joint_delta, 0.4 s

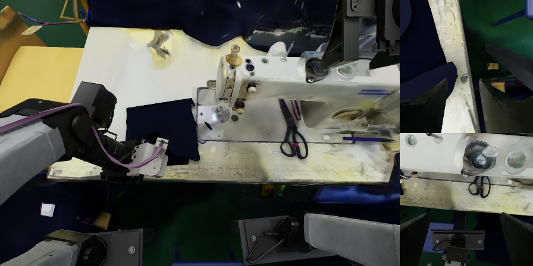R joints -11 85 110 -88 -6 -9, 272 -269 316, 46 1 -89, 1 -100 -1, 87. L joints -14 78 44 -58 32 90, 175 127 63, -15 -50 -85, -97 23 4, 40. Camera 60 3 564, 38 -7 -92, -8 -100 4

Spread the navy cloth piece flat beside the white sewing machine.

L505502514501498506499
